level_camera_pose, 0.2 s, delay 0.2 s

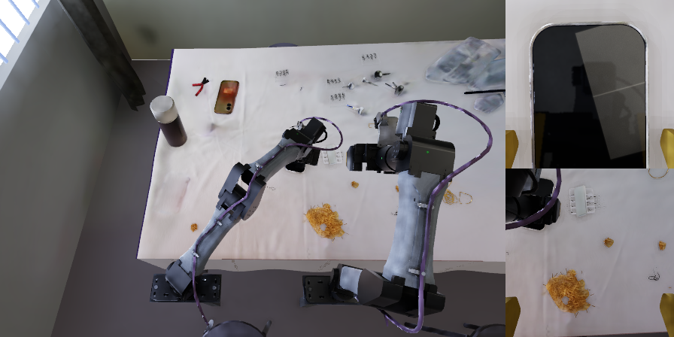R 297 637 358, 2 88 47, 100 0 -4, 92. L 157 935 550, 10 91 41, 96 1 -27, 92. Camera 950, -1 89 47, 100 1 0
R574659339502588547600500496092 L539734388510591541596501473092

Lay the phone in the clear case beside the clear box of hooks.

R574659339502588547600500496093 L535712382511591540596500473093
